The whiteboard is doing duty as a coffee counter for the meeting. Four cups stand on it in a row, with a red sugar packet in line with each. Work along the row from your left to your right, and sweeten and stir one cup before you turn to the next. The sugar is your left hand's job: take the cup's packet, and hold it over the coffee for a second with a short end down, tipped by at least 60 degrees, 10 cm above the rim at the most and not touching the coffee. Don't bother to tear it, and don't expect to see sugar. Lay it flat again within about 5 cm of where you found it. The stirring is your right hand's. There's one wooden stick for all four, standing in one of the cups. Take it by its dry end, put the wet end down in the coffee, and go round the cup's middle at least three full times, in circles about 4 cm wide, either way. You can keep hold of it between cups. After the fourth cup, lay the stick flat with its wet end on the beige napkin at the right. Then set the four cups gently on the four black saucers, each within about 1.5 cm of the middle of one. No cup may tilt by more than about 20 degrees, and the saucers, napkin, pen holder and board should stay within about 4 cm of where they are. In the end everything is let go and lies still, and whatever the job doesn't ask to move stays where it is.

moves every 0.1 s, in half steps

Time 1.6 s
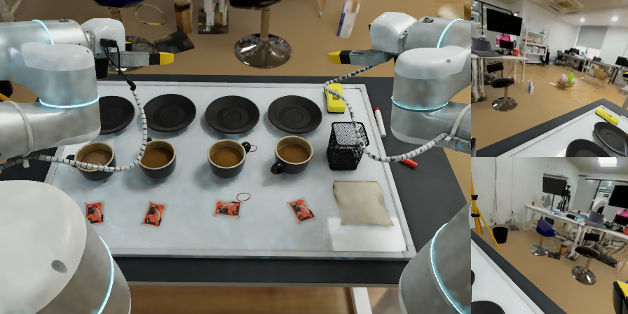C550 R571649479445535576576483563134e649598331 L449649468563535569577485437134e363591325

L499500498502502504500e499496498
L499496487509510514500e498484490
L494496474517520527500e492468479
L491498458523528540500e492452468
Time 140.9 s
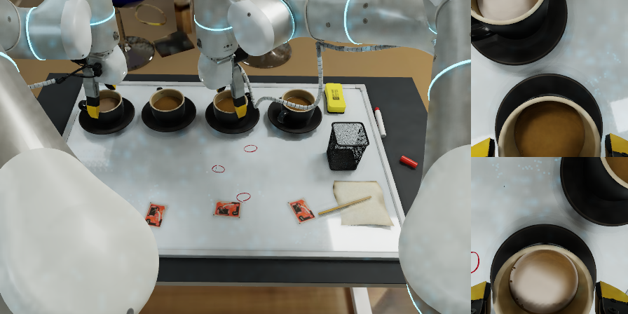C550 R496692461500600500448500586099e581574385 L408692460500600500471500404099e400551360

R503502501500500500525 L501502502502502499524
R503502501500500500520 L499500498500500500520
R504502500500500500505
R504502500
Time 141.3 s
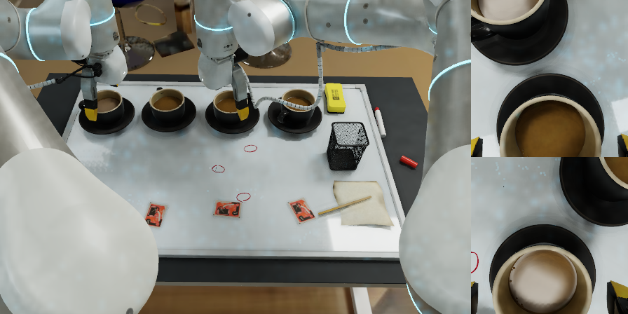C550 R497692461500600500448500585121e581574385 L408692460500600500471500404121e400551360

hold
hold
R500488500 L500488500
R500476500 L500476500
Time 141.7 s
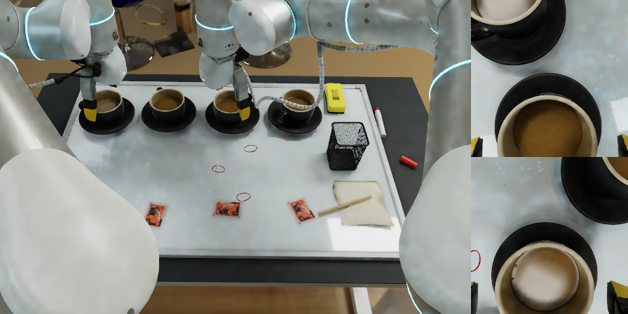C550 R497691461500600500448500586121e582574385 L408691460500600499471499404121e400550359

R496466502 L502468504
R496466500 L504466503
R496466500 L504466503
R496468500 L504468503
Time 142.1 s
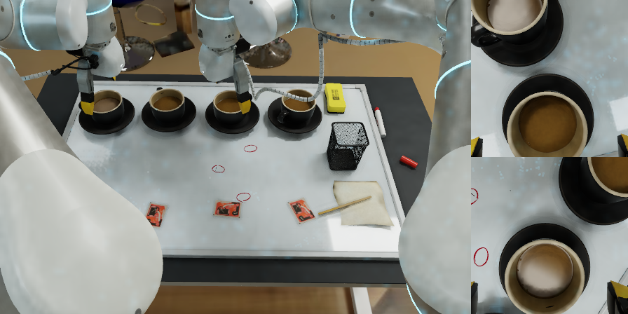C550 R497685461500600500448500586121e584572384 L408685460499600499471499404121e400546357

R496468500 L504468505
R496466500 L504468505
R496466500 L504466505
R496466502 L504466503
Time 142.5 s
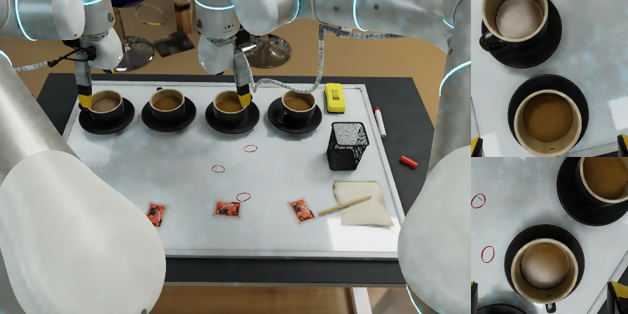C550 R497680461500600500448500586121e585571384 L408679460499600499471499404121e401543355

R496466502 L504466503
R496468502 L504468503
R496478500 L504480503
R497490499 L504492503
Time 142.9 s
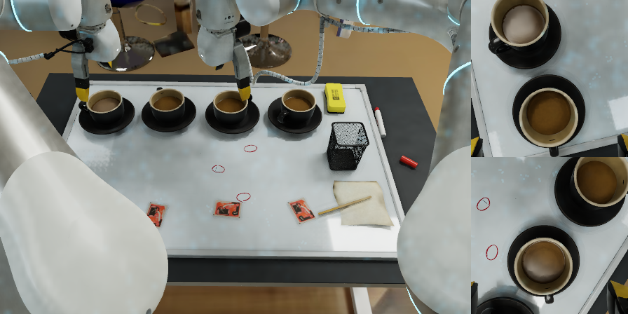C550 R497675461499600500448500586121e586570383 L408675460500600500471500404121e401541353

L505498502
L505500502
hold
hold
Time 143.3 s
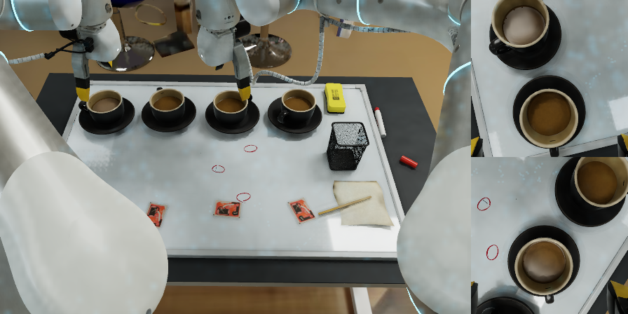C550 R497675461500600500448500585121e586569383 L408675460500600500471500404121e401541353

hold
hold
hold
hold
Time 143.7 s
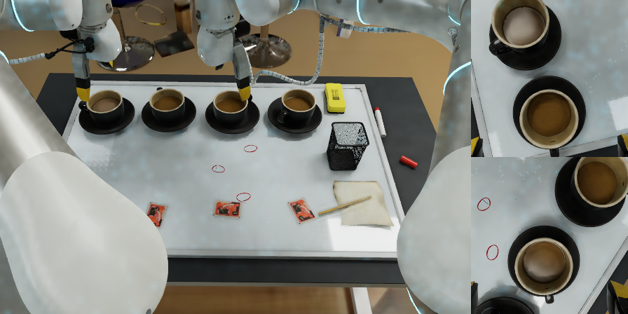C550 R497675461500600500448500585121e586569383 L408675460500600500471500404121e401541353

hold
hold
hold
hold
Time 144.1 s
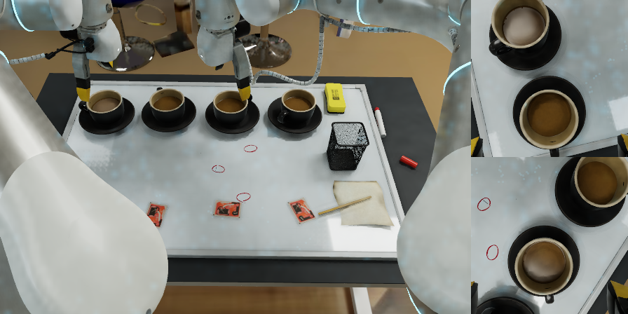C550 R497675461500600500448500585121e586569383 L408675460500600500471500404121e401541353

hold
hold
hold
hold
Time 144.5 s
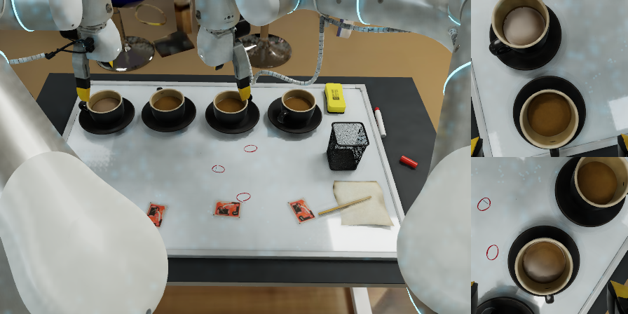C550 R497675461500600500448500585121e586569383 L408675460500600500471500404121e401541353

done
